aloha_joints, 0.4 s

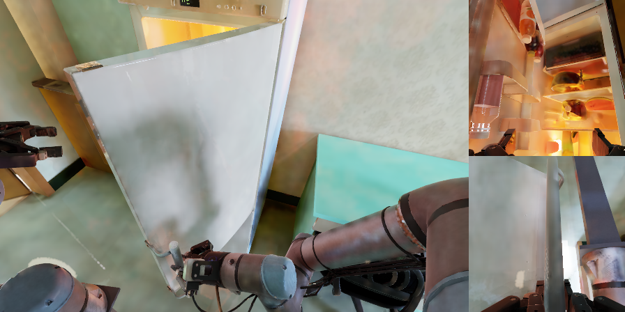R joints 151 -65 132 -215 -76 -8, 122 177 148, 20 84 -51, -97 23 0, 24. L joints 116 -141 135 -125 -152 47, 242 451 452, 65 -67 -35, 72 70 0, 87. Camera -112 18 773, 74 6 -67, 11 -99 3
[2.018, -2.453, 2.361, -2.182, -2.660, 0.816, 1.00, 2.635, -1.128, 2.297, -3.751, -1.335, -0.134, 0.28]

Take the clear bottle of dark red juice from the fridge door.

[1.913, -2.469, 2.363, -2.135, -2.693, 0.857, 1.00, 2.412, -1.418, 2.630, -3.587, -0.996, -0.472, 0.00]
